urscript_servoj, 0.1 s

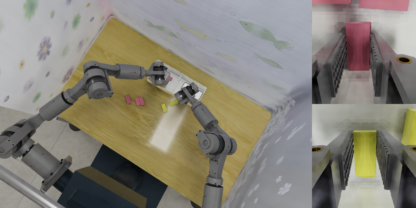R joints 10 95 -30 -51 -57 -54 64, 547 -88 44, 10 1 -100, 4 100 1, 21. L joints -30 98 -137 60 29 53 -54, 548 80 34, 6 -2 -100, -4 -100 1, 20. Camera 239 -71 1458, 13 8 -99, 48 -88 0
servoj([0.1723, 1.6542, -0.5220, -0.8893, -1.0034, -0.9398, 1.1153]) # right
rq_move(189) # right
servoj([-0.5232, 1.7148, -2.3836, 1.0418, 0.5030, 0.9290, -0.9497]) # left
rq_move(190) # left

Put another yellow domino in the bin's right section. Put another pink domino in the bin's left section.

servoj([0.1674, 1.6667, -0.5333, -0.8801, -0.9964, -0.9327, 1.1146]) # right
rq_move(163) # right
servoj([-0.5150, 1.7199, -2.3817, 1.0343, 0.5049, 0.9245, -0.9494]) # left
rq_move(163) # left
